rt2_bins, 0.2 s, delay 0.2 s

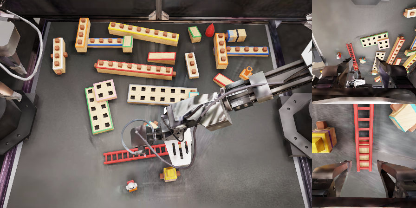R -72 -63 51, 1 -8 -100, 99 14 0, 44. L -8 288 281, 0 -31 -95, 100 1 0, 49. Camera -254 2 729, 41 0 -91, 1 -100 0

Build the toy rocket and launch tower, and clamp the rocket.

0 128 128 123 128 128 128 93 128 128 128 128 128 128 69
